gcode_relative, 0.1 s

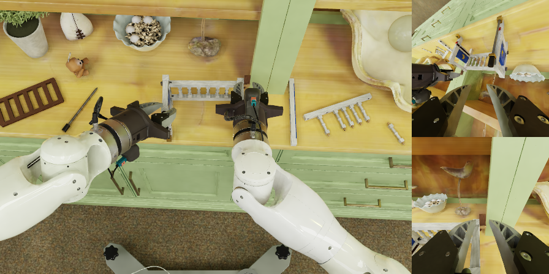R 601 -126 165, 94 -3 -35, -3 -100 -1, 23. L 519 63 206, 65 -54 -53, 50 83 -24, 29. Camera 85 -26 1048, 40 0 -92, 0 -100 0

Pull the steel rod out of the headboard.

T1 G91 G1 X-3.0 Y-0.3 Z1.0 A0.0 B0.0 C0.0 S24.4
T2 G91 G1 X-7.3 Y9.2 Z-4.3 A2.6 B-2.6 C0.0 S29.6
